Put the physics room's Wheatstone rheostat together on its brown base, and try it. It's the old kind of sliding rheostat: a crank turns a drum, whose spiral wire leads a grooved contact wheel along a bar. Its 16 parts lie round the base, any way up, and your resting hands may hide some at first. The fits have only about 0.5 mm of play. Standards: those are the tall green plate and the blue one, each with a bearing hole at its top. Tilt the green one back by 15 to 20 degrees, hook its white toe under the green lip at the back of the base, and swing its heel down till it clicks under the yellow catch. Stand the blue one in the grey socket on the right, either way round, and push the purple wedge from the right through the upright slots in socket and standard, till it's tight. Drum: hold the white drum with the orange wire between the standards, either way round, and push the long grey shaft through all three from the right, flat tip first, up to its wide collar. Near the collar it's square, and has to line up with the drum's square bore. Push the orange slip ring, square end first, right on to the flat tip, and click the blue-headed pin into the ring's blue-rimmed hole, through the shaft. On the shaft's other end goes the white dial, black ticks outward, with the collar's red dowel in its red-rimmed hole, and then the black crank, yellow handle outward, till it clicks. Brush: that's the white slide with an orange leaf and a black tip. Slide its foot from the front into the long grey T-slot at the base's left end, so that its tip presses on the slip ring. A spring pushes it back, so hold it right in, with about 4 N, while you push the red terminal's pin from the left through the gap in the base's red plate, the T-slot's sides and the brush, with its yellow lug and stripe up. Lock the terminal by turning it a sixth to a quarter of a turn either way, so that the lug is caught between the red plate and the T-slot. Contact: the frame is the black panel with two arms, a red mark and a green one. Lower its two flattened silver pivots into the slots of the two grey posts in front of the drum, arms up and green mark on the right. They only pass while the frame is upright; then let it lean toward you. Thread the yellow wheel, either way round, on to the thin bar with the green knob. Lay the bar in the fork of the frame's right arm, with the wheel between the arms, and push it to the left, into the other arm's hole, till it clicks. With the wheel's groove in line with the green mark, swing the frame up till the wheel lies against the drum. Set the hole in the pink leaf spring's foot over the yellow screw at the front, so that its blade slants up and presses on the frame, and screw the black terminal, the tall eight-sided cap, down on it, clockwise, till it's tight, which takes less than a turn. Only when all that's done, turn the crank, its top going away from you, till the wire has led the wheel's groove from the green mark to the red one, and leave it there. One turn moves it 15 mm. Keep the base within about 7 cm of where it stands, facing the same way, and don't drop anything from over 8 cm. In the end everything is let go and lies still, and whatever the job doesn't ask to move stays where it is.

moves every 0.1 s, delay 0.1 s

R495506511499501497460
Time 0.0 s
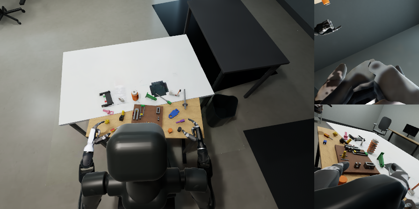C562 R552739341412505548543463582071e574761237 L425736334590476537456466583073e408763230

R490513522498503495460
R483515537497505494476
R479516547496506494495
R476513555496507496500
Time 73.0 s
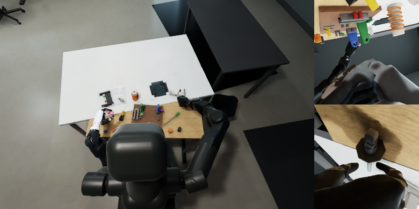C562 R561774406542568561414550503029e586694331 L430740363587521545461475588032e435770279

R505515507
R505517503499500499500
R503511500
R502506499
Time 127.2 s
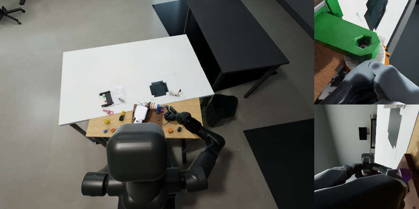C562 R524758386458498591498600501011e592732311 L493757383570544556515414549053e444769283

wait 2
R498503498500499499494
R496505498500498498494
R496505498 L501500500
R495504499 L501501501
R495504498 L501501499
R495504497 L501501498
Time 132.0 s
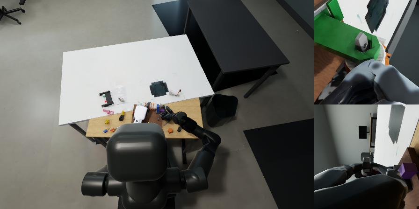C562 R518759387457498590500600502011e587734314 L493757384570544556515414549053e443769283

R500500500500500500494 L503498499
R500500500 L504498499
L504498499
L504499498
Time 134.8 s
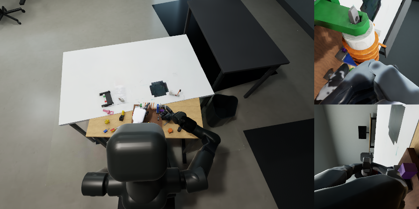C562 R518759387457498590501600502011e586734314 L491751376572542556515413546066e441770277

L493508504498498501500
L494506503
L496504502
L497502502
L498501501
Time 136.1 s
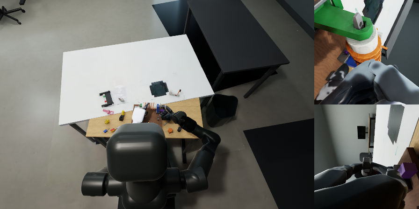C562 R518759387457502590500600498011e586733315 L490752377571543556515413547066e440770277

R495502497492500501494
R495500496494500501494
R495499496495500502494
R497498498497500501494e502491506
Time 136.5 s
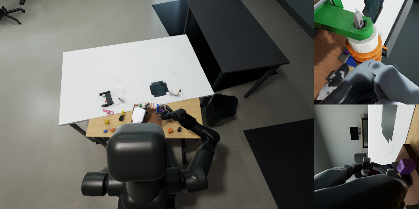C562 R517759387458509590500600491011e585731317 L490752377571543556515413547066e440770277

R497497498e503490506
R498497500500499500494
R498497502503499500494
R499499503505499500494
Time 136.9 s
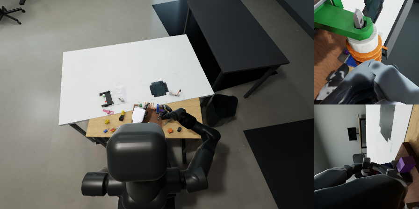C562 R517759387458510590500599489011e585729318 L490752377571543556515413547066e440770277

R499501503507500500494
R500503501508500500494
R500504499509500500494
R500503497509501500494
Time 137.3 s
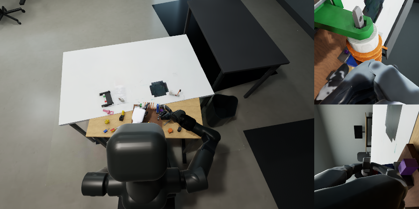C562 R516759388457500590501600500011e586731316 L490752377571543556515413547066e440770277

R500503495509501500494
R501502495507501500494
R501500495506501501494
R501498497505501500494e497515488
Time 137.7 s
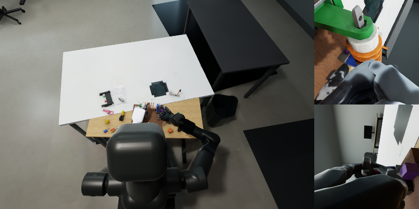C562 R516758387457490590502599512011e586735313 L490752377571543556515413547066e440770277

R501497499504500500494e496514489
R500498500
R501499502
R501500504498501501494
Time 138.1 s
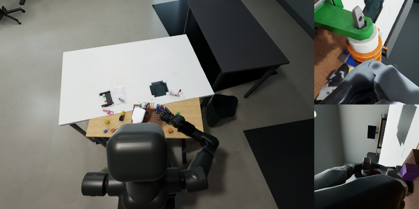C562 R516758387457487589502599516011e585739311 L490752377571543556515413547066e440770277

R502502505497501501494e494506499
R502503503495501501494e494505499
R502504500494501502494
R503501499492501501494
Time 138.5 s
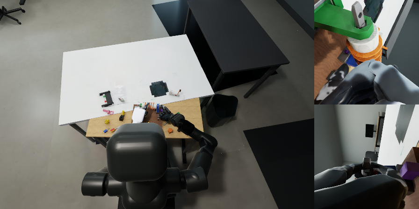C562 R515758387456491589501599511011e583739312 L490752377571543556515413547066e440770277

R504498498491501501494
R504498500494502500494
R505498501
R504499501
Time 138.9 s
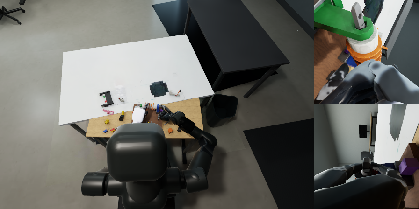C562 R515759387456498590500600503011e583738313 L490752377571543556515413547066e440770277

R504500501
R504500501
R504500501
R504500501
R503500501
R502500500
hold
R498501501
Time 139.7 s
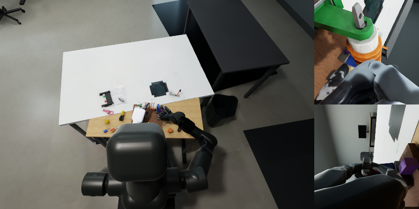C562 R516759387457498590501600502011e582738313 L490752377571543556515413547066e440770277

R495501501
R493500502
R492500502
R493500501
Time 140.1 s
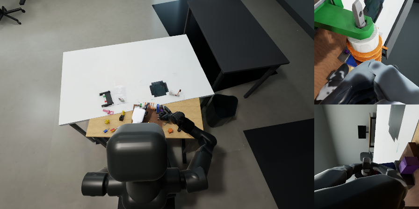C562 R515759387457499591501600501011e582738313 L490752377571543556515413547066e440770277

R493500500e500496504
R493500500e500496504
R500500500500500500494
R500500500
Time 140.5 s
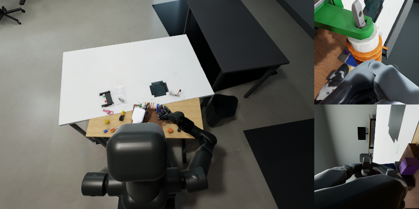C562 R515759387458499591501600501011e582737314 L490752377571543556515413547066e440770277

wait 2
R496500499501498500494
R493500498501497501494
R493499498
R492499498
R492499499
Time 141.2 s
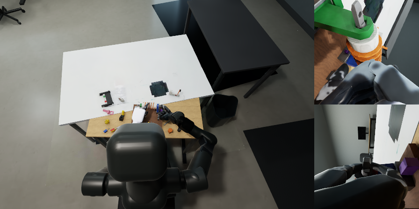C562 R515759387458499591501600502011e582736315 L490752377571543556515413547066e440770277

R493500499
R492500498
R492499498
R492499498
R493500499
R493500499
R492499498
R492499498494498501494
R493500498488498501494
R492499499486498502494
R492498500486498502494
R492498499486498501494
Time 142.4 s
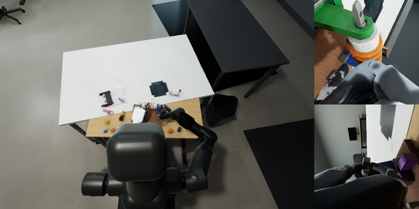C562 R515759387458515590499599483011e582731319 L490752377571543556515413547066e440770277

R492497499486498501494
R493498500492498500494
R493498500498498500494
R492499499
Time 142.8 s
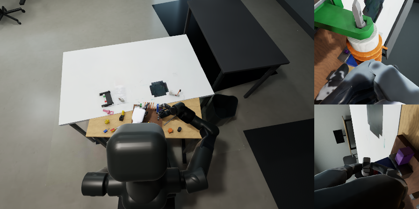C562 R515759387458527587499595470011e582723324 L490752377571543556515413547066e440770277

R493500498
R493500498
R493500498
R493500498
R493501498
R496500499500499500528
R498500499500499500528
R498498500500499500517
R499496502501500501505
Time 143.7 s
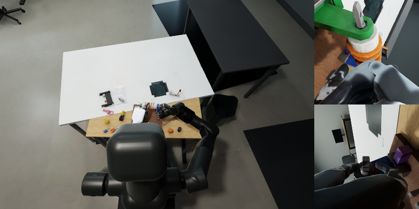C562 R514760386458528586499595469028e582724323 L490752377571543556515413547066e440770277

R499495502517500499500
R499496501533500498500
R496506491531499500500
R496510488525498501500
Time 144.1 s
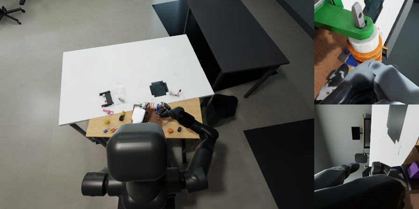C562 R514755389458496591502600505029e583731318 L490752377571543556515413547066e440770277

R499512491518499500500
R499511493512500500500e494529475
R499509495505500500500e493522483
R497507495
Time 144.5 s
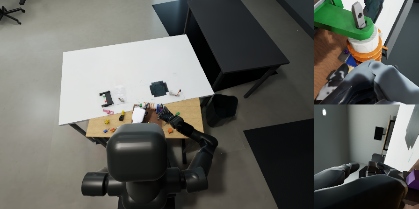C562 R515756388458477588502596526029e584740310 L490752377571543556515413547066e440770277

R497504497
hold
hold
R499499500501500500468
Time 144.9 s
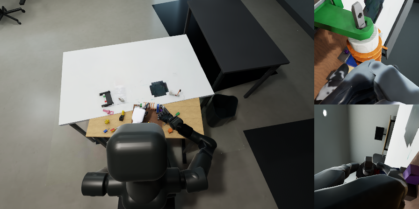C562 R514757388458478588502597525029e583742308 L490752377571543556515413547067e440770277

R499500500501499500468
R500500500500500500489
R500500499500500500492
R500500500500500500492
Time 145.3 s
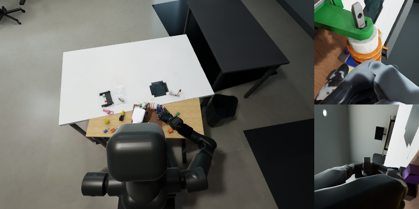C562 R514758388457478588502597525012e583742309 L490752377571543556515413547067e440770277

R500500500500500500492
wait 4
R500500500494500500492
R500501500488500501492
R500499501485500501492
R500498501486500501492e495492513
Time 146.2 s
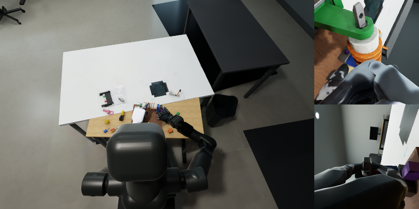C562 R514758387458489590500599512012e582740311 L490752377571543556515413547067e440770277

R500498501486499500492e495490514
R499498501485499501492
R498497502491499500492
R499497502
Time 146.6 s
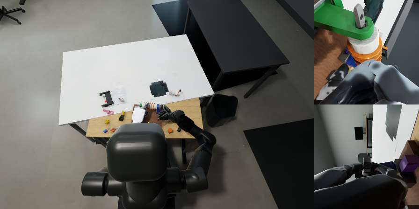C562 R514759387458505590499600494012e581737315 L490752377571543556515413547067e440770277

R499498501
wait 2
R498500499
R497500499
R498500500
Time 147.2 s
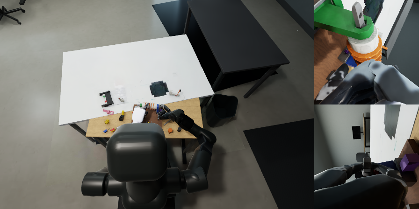C562 R514758387457506590500600494012e581735316 L490752377571543556515413547067e440770277

Re502495502
Re502496502
hold
hold
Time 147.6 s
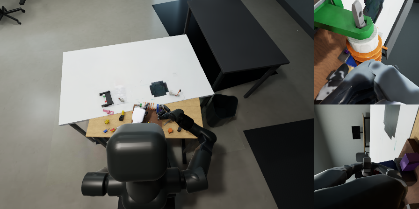C562 R514758387457506590500600493012e581735317 L490752377571543556515413547067e440770277

hold
L499495495498502502475
L498489489497504504475
L506484485496509509486
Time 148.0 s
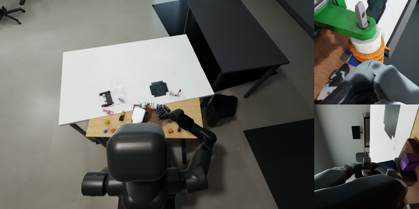C562 R514758387457506590500600493012e581735317 L489751375571547553518415550048e438770278

L515485485494514515500
L518488484494516519500
L515486484496514521500
L509492481498512523500
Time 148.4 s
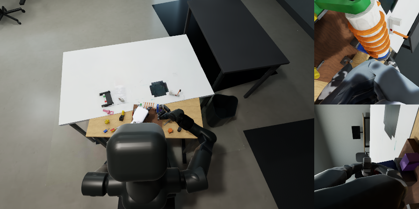C562 R514758387457506590500600493012e581734317 L495750368565568533546430555048e431768283

L506494478499511523500
L499497474501508524500
L496497471503506525500
L497496464507506525500e481488516
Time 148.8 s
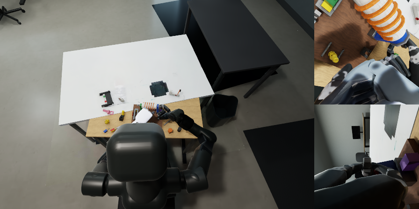C562 R514758387457506590500600493012e581734317 L495751358542587524572452550048e425764290

L500496460510506524500e484489515
L516500463513509522500
L533505469513512520500
L549513477511515519500e525489527
